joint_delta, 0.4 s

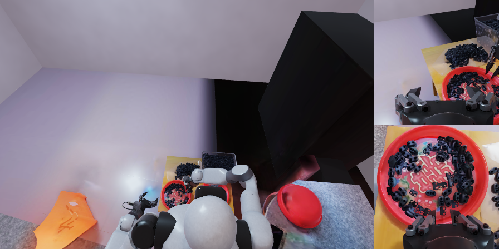R joints 6 84 -93 66 51 -30 -24, 397 79 41, -2 26 -97, 100 9 0, 28. L joints 118 -59 -46 -116 -24 8 13, 293 316 200, 77 -25 -59, -31 -95 0, 90. Camera -119 64 1483, 65 4 -76, 8 -100 2

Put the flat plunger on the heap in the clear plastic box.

R488504498481498508501499
